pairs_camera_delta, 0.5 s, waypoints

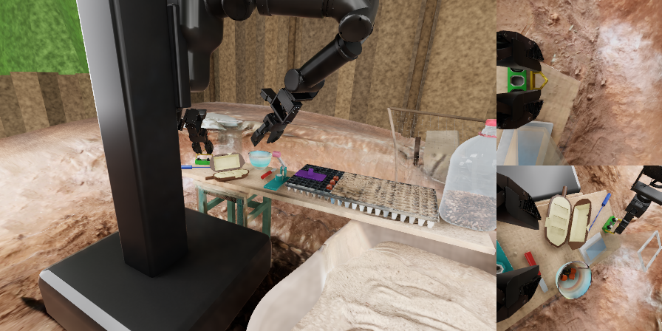R 57 -94 1124, -36 55 75, 82 -19 54, 60. L -234 -72 1409, 9 58 81, 99 5 -14, 31. Camera 447, 0 -95 -32

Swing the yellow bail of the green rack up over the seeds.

R: position x=+0 y=+0 z=+0 rotation rx=+0.1 ry=+0.0 rz=+0.0 grip=+1 | L: position x=-3 y=+4 z=-18 rotation rx=+16.0 ry=+1.1 rz=-2.3 grip=-31
